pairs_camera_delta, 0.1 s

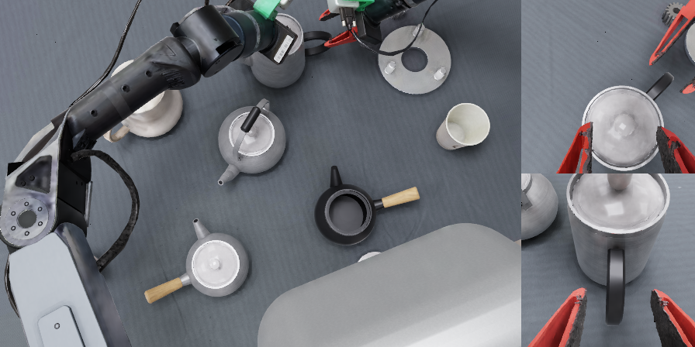R 113 -243 870, -71 22 67, -14 -98 17, 40. L 25 -234 808, 39 -34 86, 79 60 -12, 40. Camera 919, 0 -18 -98

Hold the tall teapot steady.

R: position x=-4 y=+5 z=+13 rotation rx=-0.4 ry=+0.2 rz=+0.3 grip=-1 | L: position x=+2 y=-1 z=+9 rotation rx=-0.6 ry=-0.2 rz=+0.0 grip=-1
